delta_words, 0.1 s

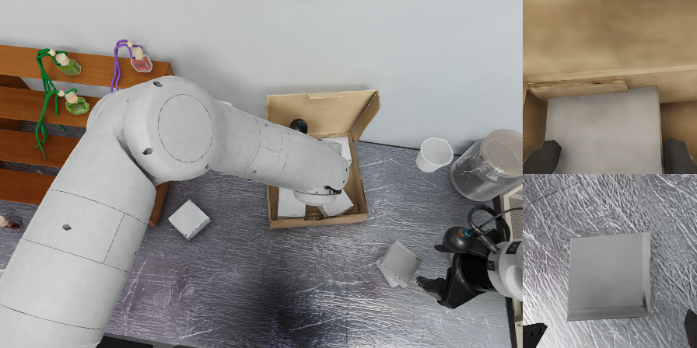R 304 681 128, -23 95 21, 67 0 74, 75. L 47 776 406, -18 81 56, 98 17 6, 57. Camera 815, 0 91 41, 100 0 0

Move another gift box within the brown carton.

R right 0 open 1 L left 1 down 2 near 2 tipaway 0 close 1
